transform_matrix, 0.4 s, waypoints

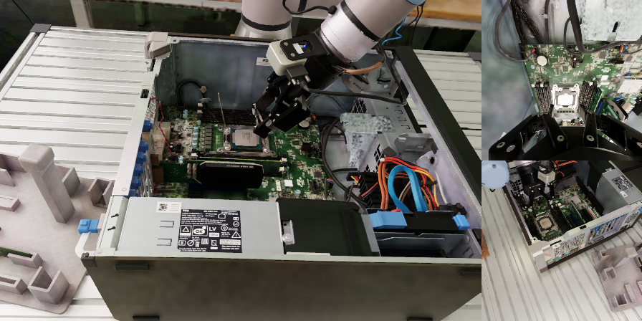R 327 -28 77, 0 -55 -84, 100 -1 0, 60. Camera 810 -105 492, -67 7 -73, 2 100 8
matrix: 0.005 1.000 -0.004 0.327 0.838 -0.006 -0.546 -0.028 -0.546 -0.001 -0.838 0.077; gripper: 0.060

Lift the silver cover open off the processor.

matrix: 0.007 1.000 0.000 0.328 0.836 -0.006 -0.549 -0.025 -0.549 0.003 -0.836 0.079; gripper: 0.049
